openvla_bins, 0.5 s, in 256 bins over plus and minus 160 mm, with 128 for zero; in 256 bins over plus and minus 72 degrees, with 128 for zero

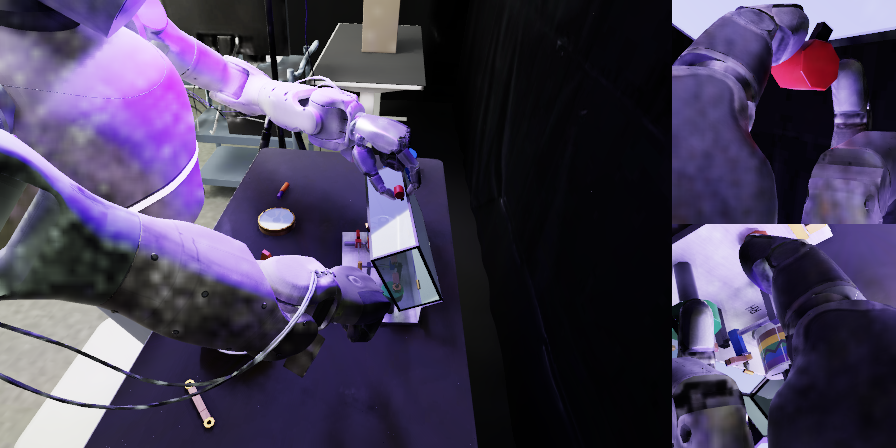R 19 147 659, 2 59 81, -97 21 -13, 27, tips -48 -74 194, -46 -113 199, -27 -77 97, -7 -80 92, 12 -87 82. L 123 -57 769, 31 95 10, 93 -28 -25, 20, tips -45 77 188, -44 111 194, -27 81 97, -7 82 90, 12 88 79. Camera 653, 0 -78 -63

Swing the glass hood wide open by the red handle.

128 128 128 128 128 128 73 128 128 128 128 128 128 128 128 128 128 128 128 128 128 128 203 133 130 129 107 154 52 128 128 128 128 128 128 128 128 128 128 128 128 128 128 128
